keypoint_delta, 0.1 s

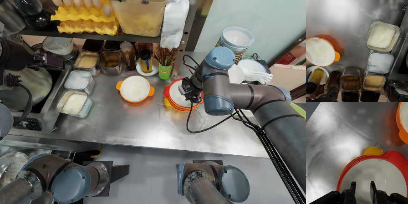R 179 568 313, -6 99 14, -44 -15 89, 28. L -361 343 304, 0 88 48, -100 1 -1, 87. Camera 769, 0 90 44, 100 0 0

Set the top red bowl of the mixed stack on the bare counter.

R545489501505498487506504488
